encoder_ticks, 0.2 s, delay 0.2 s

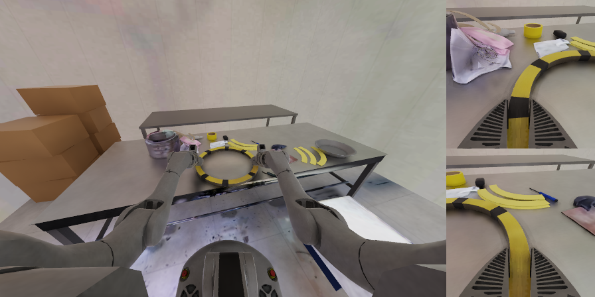R joints -40 2 -1 -73 0 -49 -2, 664 -210 22, 80 0 -60, 0 -100 1, 40. L joints 40 2 5 -73 -9 50 7, 663 209 22, 80 0 -60, 0 -100 0, 40. Base. Camera -120 23 580, 87 0 -50, 0 -100 -1
1592,2067,2034,1219,2045,1486,2025,40,2502,2073,2109,1216,1946,2612,2129,40,0,0,2048

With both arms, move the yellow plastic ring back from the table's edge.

1590,2068,2036,1231,2047,1511,2026,22,2502,2074,2111,1231,1947,2589,2126,21,0,0,2048
